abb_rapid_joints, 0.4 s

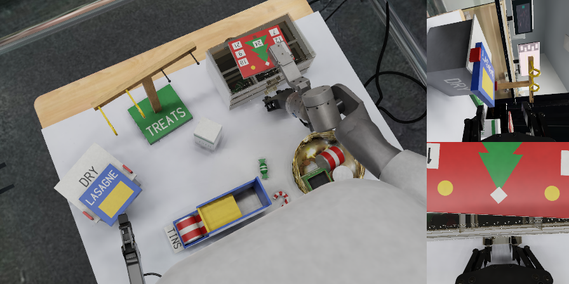R joints -4 23 -17 -79 34 40 -12, 410 -279 20, 50 1 -87, 2 -100 0, 26. L joints 47 8 9 -92 -87 -6 -37, 262 161 147, 98 -16 -13, 11 -12 99, 56. Camera 123 31 1012, 24 -12 -96, -44 -90 0
T_ROB_R: MoveAbsJ [-3.9,23.3,-16.6,-79.2,34.3,39.9,-12.2], vmax, fine, tool0;
T_ROB_R: g_MoveTo 26.2;
T_ROB_L: MoveAbsJ [46.6,7.8,9.4,-92.1,-86.8,-6.1,-37.4], vmax, fine, tool0;
T_ROB_L: g_MoveTo 56.2;

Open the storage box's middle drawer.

T_ROB_R: MoveAbsJ [-9.8,24.7,-14.3,-86.2,34.9,38.9,-13.5], vmax, fine, tool0;
T_ROB_R: g_MoveTo 25.8;
T_ROB_L: MoveAbsJ [37.0,5.4,10.0,-73.3,-91.3,-2.9,-52.8], vmax, fine, tool0;
T_ROB_L: g_MoveTo 57.1;
